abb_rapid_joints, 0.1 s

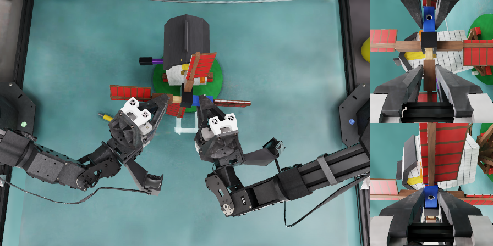R joints 25 30 13 -78 92 -127, 14 -34 164, 96 27 -10, -14 16 -98, 16. L joints -25 7 36 92 67 -43, 10 43 177, 70 -67 -24, -17 16 -97, 16. Camera -165 -11 786, 22 2 -98, 1 -100 -2
T_ROB_R: MoveAbsJ [24.6,29.9,12.9,-78.4,92.1,-127.4], vmax, fine, tool0;
T_ROB_R: g_MoveTo 15.5;
T_ROB_L: MoveAbsJ [-25.2,7.5,36.3,92.4,67.4,-43.1], vmax, fine, tool0;
T_ROB_L: g_MoveTo 15.9;

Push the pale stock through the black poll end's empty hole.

T_ROB_R: MoveAbsJ [24.6,29.9,12.9,-78.5,92.1,-127.4], vmax, fine, tool0;
T_ROB_R: g_MoveTo 11.6;
T_ROB_L: MoveAbsJ [-24.7,8.4,35.1,92.8,66.7,-43.0], vmax, fine, tool0;
T_ROB_L: g_MoveTo 11.8;
